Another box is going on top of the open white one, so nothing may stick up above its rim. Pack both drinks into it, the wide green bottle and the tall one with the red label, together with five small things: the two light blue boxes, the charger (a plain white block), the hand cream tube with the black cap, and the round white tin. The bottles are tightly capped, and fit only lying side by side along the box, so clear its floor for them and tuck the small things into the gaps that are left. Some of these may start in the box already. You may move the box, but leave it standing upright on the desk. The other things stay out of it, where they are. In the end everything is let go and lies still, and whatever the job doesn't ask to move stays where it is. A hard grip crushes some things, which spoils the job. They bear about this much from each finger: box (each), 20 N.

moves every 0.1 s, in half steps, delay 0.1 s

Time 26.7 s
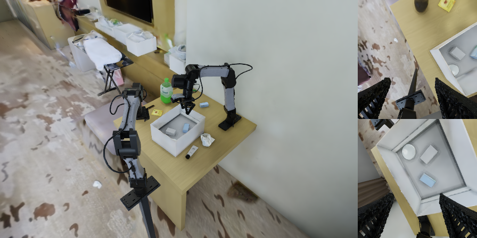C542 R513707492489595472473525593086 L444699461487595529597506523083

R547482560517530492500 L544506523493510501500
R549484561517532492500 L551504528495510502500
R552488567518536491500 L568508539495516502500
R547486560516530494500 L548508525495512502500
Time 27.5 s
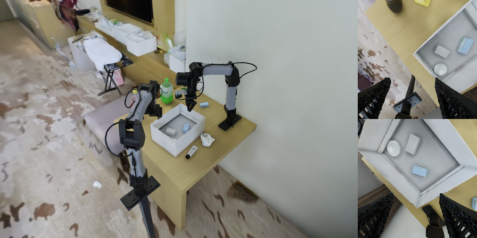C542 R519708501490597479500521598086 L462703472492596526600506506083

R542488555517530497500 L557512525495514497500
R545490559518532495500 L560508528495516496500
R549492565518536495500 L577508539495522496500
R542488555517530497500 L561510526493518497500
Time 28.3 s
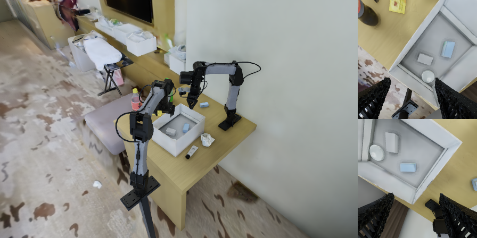C542 R525710510490599487526515595086 L480709485498597524599505489083

R545490563520538500500 L542578504473530501500
R544490561520536500500 L525586494469530501500
R534488549517526501500 L518584491471526500500
R528486540515518501500 L512584488473524501500
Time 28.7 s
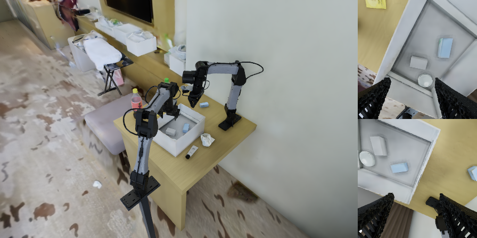C542 R528711515491599492541511590086 L486719488500599514597503477083

R524486533515510501500 L506578487477520502500
R523488531513508500500 L506566492482516500500
R521486530513506502500 L505552494486512498500
R522486528513506502500 L505546494487510498500
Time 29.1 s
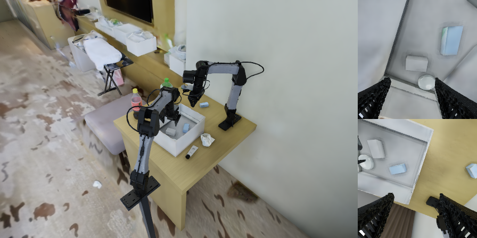C542 R529711516490599494545510589086 L487729487499600504595502469083

R521488525511504501500 L505542494490508498500
R518492517509504500500 L503540495491506500500
R515500511506502496500 L501538494491504500500
R511502505503500495500 L503536495492504498500
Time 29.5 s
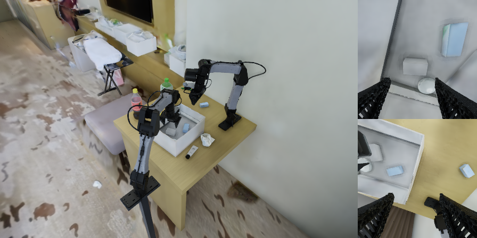C542 R530709519487599498547507588086 L488733487500600503594501466083

R506502501 L501538494491504500500
L502536492491504500500
L501528494492504498500
L500524491492504498500
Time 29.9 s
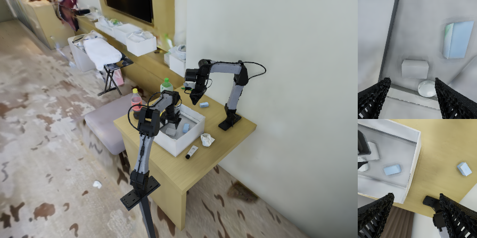C542 R532709520489599499547506588086 L488735487500600503594501466083

R496500498 L500520491491504500500
R496500498 L500518491491502500500
R496500498 L500518491491502500500
R496500498 L500516491491502500500
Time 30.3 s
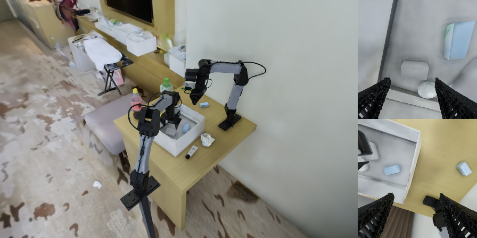C542 R532709520490599499547505588086 L488736487500600503594501466083

R496500498 L500514491492502498500
R496500498 L497508492494502499500
R497500496 L496504494
R497500496 L496502494
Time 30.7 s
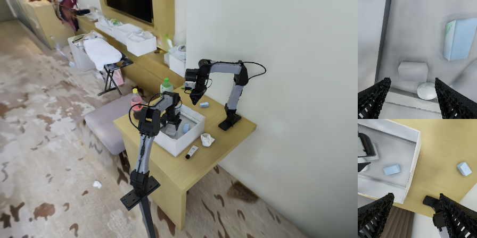C542 R532709520490599499547505588086 L488738487501600501593499464083

R497500496 L494502495
R497500496 L495502496
L496502494
L496502494
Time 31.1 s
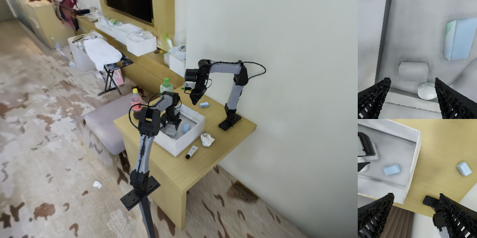C542 R532710520490599499547505588086 L488738487501600501593499464083

L498500495
L498500495
hold
hold
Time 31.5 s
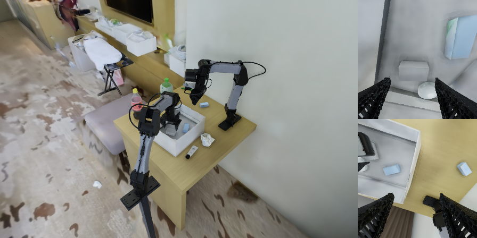C542 R532710520490599499547505588086 L488738487501600500593499464083

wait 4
L502514501
L502530501
L503538504503502499500
L508536515508502497500
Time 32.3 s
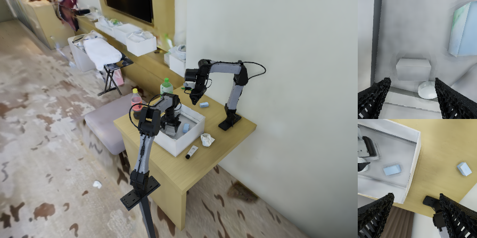C542 R531709520490599499547505588086 L487742484499600495593499464083

L513528524512504494500
L515524529513504495500
L514516527513504495500
L512510526513502495500
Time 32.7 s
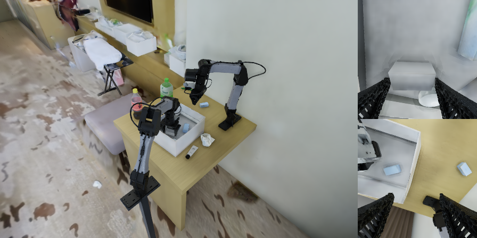C542 R531709520490599499547505588086 L487747483499600495593499464083

L511504523511502496495
L511498523511502496495
L511496523511502496494
L512496521511502496494
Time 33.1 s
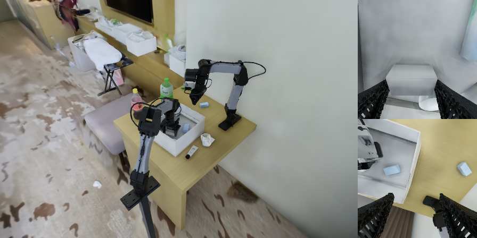C542 R531709520490599499547505588086 L487748484499600495593499463078

L511496519508502497494
L507496512505500498494
L505496509504500500494
L504496506503500499494
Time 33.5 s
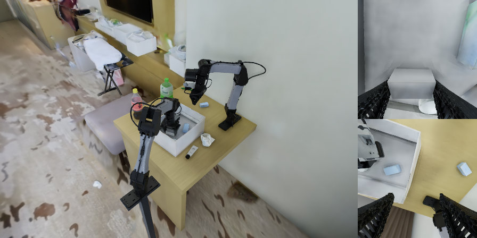C542 R531709520490599499547505588086 L488748485501600498593499463070

L502496505503500499494
L500496504502500501494
L501474503502500501494
L501452503
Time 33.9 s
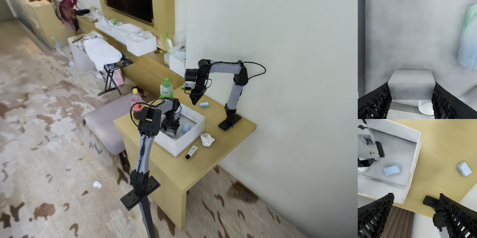C542 R531709520490599499547505588086 L488748486501600499593499463062

L498440499499502502500
L493442488493506506500
L490456471487510509500
L488466461481512511500
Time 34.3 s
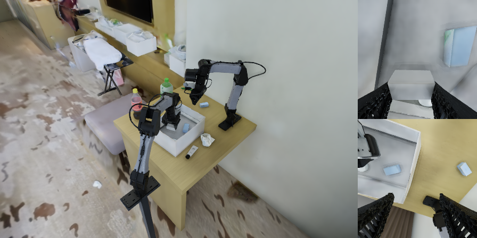C542 R531709520490599499547505588086 L489739490503600505593499462061

L491478430478520514500
L496482405475526515500
L499486404478526514500
L495480403480526515500
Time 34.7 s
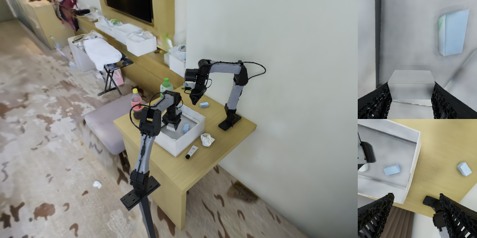C542 R531709520490599499547505588086 L490738484500600497589499454061

L492466414485524513500
L487460419490524513500
L485462424490522511500
L483468437490516511500
